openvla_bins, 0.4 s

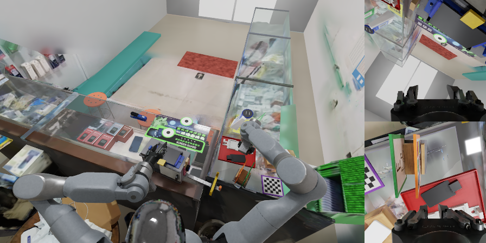R 373 193 1170, 15 50 86, -82 -42 39, 20. L -105 116 983, 26 -45 85, -88 25 40, 55. Camera 1154, 1 -67 -74

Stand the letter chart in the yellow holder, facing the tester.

140 154 99 128 131 128 51 128 128 128 128 128 128 141
